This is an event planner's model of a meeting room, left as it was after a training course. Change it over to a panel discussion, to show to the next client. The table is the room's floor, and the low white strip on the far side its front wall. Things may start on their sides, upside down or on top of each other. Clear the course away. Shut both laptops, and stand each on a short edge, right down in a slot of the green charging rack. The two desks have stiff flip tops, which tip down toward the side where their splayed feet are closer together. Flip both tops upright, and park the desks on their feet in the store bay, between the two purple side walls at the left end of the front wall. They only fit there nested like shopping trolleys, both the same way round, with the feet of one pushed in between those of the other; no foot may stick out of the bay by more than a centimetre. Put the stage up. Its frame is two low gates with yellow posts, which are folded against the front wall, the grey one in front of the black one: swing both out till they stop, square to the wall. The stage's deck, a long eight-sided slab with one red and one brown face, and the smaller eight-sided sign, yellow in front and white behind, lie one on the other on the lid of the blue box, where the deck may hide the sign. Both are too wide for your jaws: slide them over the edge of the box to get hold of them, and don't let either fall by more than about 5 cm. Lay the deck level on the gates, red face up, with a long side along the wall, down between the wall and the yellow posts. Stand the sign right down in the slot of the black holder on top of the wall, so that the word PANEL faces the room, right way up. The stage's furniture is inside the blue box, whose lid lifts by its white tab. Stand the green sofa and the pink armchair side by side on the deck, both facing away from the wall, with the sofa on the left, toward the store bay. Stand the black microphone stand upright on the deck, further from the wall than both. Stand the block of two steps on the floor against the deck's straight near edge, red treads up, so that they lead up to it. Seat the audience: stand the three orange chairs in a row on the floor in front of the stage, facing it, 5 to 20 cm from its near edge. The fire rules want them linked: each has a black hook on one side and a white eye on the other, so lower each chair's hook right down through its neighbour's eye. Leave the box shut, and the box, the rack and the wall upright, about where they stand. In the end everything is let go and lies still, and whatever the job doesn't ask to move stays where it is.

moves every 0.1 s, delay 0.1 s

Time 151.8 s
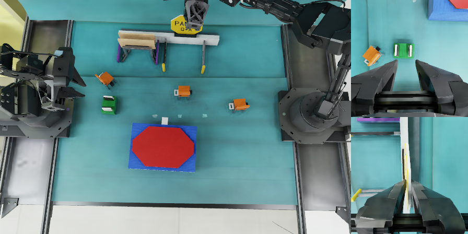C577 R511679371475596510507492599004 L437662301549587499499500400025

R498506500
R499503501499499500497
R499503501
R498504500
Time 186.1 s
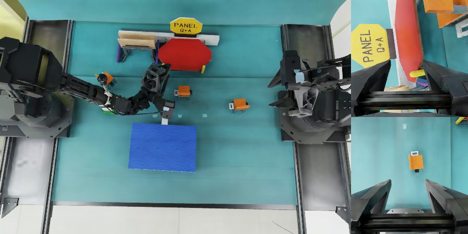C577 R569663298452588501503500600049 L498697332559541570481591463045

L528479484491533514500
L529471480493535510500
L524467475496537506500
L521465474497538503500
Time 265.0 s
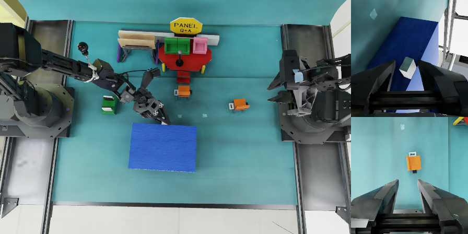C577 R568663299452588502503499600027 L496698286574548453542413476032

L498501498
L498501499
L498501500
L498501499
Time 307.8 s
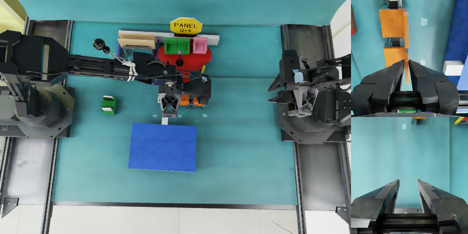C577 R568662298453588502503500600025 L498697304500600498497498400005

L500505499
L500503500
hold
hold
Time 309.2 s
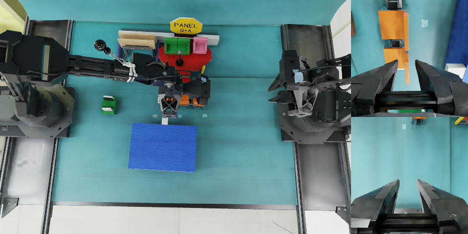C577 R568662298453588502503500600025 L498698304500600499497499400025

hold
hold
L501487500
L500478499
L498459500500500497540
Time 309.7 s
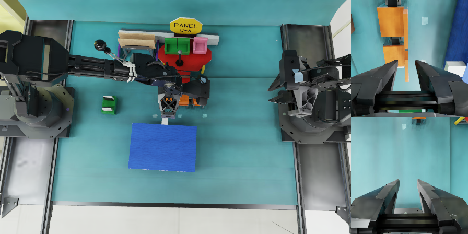C577 R568662298453588502503500600025 L496697304497600498497498400025

L496444500500500494540
L481434502500500489529
L465434502500499487510
L450440501499499485500
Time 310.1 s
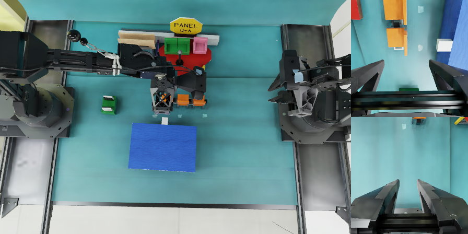C577 R568662298453588502503500600025 L490678303506600498497498400066

L443448501499499485500
L437458500500500484500
L433467499500500485500
L430481496500499484500
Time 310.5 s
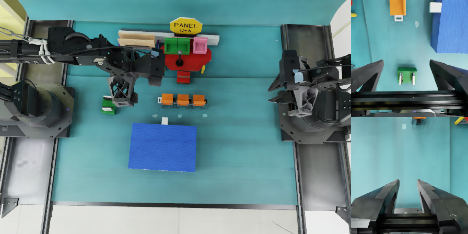C577 R568662298453588502503500600025 L468661303525597498497498400067

L428489495500499484500
L429504493500499483500
L430516493501499483500
L457517496501500490500
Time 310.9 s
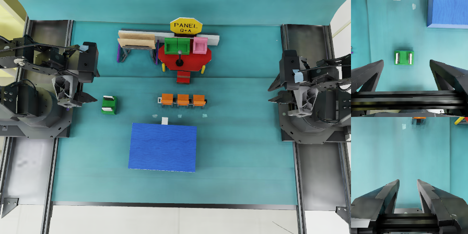C577 R568662298453588502503500600025 L442659301546589499499499400067

L483511499500500497500
L498507501
L502504501
L502505501
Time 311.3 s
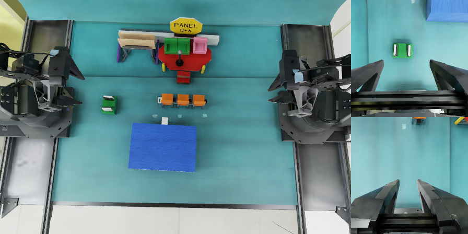C577 R568662298453588502503500600025 L437660301550587499499499400067

L503504501
L502504501
L501503500
hold
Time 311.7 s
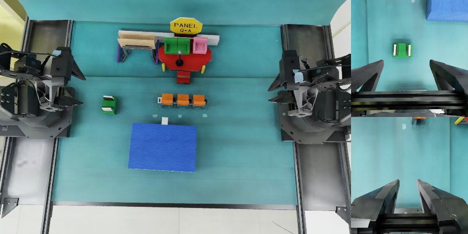C577 R568662298453588502503500600025 L437661301549587499499499400067

hold
hold
hold
hold
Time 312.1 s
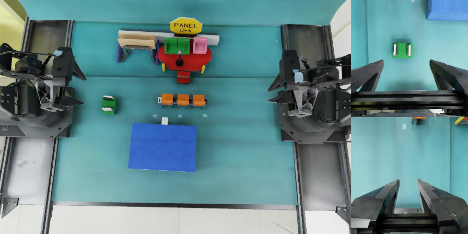C577 R568662298453588502503500600025 L437662301548587499499499400067

hold
hold
hold
hold
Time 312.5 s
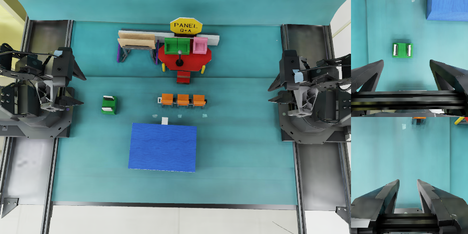C577 R568662298453588502503500600025 L437662301548587499499499400067

hold
hold
hold
hold
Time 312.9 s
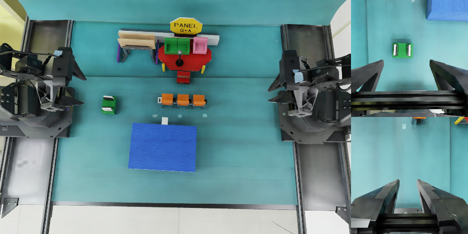C577 R568662298453588502503500600025 L437662301548587499499499400067

hold
hold
hold
hold
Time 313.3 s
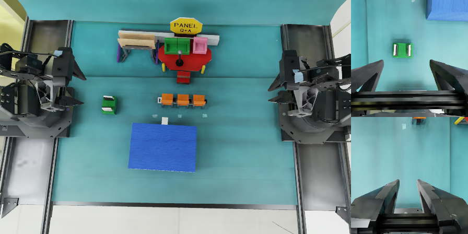C577 R568662298453588502503500600025 L437662301548587499499499400067

done
